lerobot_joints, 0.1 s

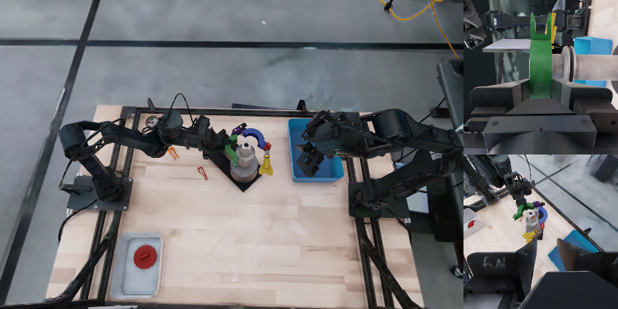R joints 7 81 105 -84 27 37, 53 -164 359, 42 48 -77, 77 -63 2, 32. L joints 32 95 34 61 37 -91, 118 42 212, -12 -99 -1, -2 1 -100, 24. Camera -297 23 1031, 42 1 -91, 3 -100 1
{"right_j1.pos": 6.8, "right_j2.pos": 80.9, "right_j3.pos": 105.0, "right_j4.pos": -83.8, "right_j5.pos": 27.0, "right_j6.pos": 36.5, "right_grip.pos": 40, "left_j1.pos": 31.6, "left_j2.pos": 94.5, "left_j3.pos": 33.6, "left_j4.pos": 60.7, "left_j5.pos": 37.3, "left_j6.pos": -90.9, "left_grip.pos": 30}

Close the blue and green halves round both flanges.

{"right_j1.pos": 6.8, "right_j2.pos": 80.9, "right_j3.pos": 105.0, "right_j4.pos": -83.8, "right_j5.pos": 27.0, "right_j6.pos": 36.5, "right_grip.pos": 40, "left_j1.pos": 31.9, "left_j2.pos": 96.5, "left_j3.pos": 32.8, "left_j4.pos": 63.8, "left_j5.pos": 37.6, "left_j6.pos": -91.2, "left_grip.pos": 0}
